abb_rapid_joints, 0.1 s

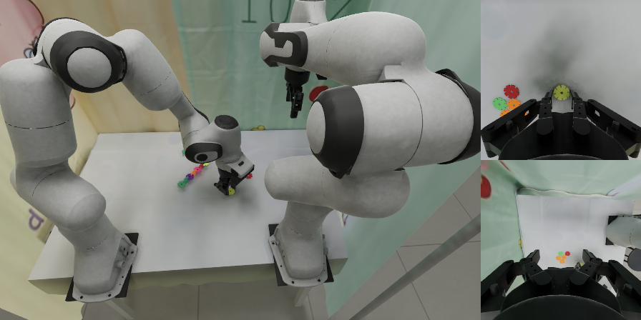R joints 0 -41 -1 -154 0 112 46, 328 -315 308, 0 1 -100, -100 3 0, 85. L joints -36 18 -23 -144 22 160 11, 214 -95 28, 1 0 -100, -71 71 -1, 30. Camera -404 -96 863, 67 -4 -74, -7 -100 0
T_ROB_R: MoveAbsJ [-0.3,-41.4,-0.8,-153.6,-0.2,112.2,46.0], vmax, fine, tool0;
T_ROB_R: g_MoveTo 84.9;
T_ROB_L: MoveAbsJ [-35.5,18.3,-23.1,-144.2,22.5,160.1,11.5], vmax, fine, tool0;
T_ROB_L: g_MoveTo 30.1;

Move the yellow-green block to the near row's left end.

T_ROB_L: MoveAbsJ [-35.3,18.9,-23.1,-144.4,23.1,160.9,11.0], vmax, fine, tool0;
T_ROB_L: g_MoveTo 43.9;
